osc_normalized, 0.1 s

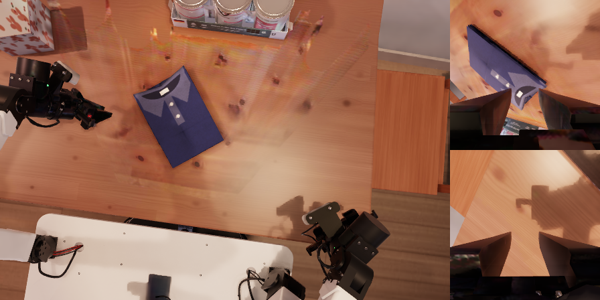R 193 -411 101, 29 -17 -94, -62 71 -32, 32. L 360 187 104, 13 -60 -79, 41 76 -51, 32. Camera 262 -119 976, 6 0 -100, 16 -99 1

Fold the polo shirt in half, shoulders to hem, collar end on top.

[0.000, 0.000, 0.000, 0.000, 0.000, 0.000, 0.23, -0.052, 0.049, 0.002, 0.059, -0.014, 0.019, 0.23]
